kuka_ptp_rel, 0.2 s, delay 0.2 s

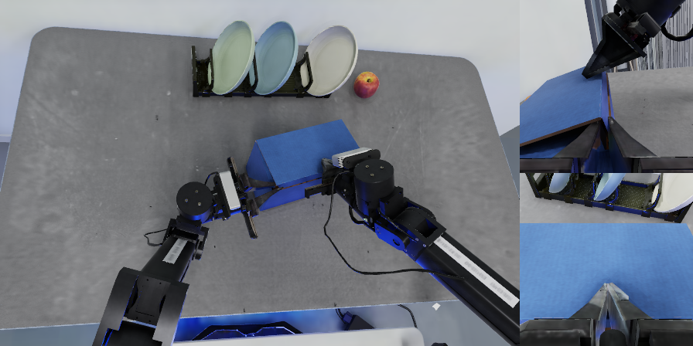R joints 34 96 76 -20 13 12, 424 -66 193, 75 22 -63, 28 -96 -1, 0. L joints -16 108 46 63 57 9, 377 39 171, 29 -96 1, -94 -29 -15, 6. Camera 145 206 860, 35 -18 -92, -5 -98 17

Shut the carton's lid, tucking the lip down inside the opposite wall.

R: PTP_REL {A1 -0.03, A2 -0.02, A3 0.20, A4 -0.22, A5 -0.08, A6 -0.07}
L: PTP_REL {A1 0.00, A2 -0.16, A3 0.04, A4 -0.22, A5 -0.01, A6 -0.02}
L: GRIP(3.9)
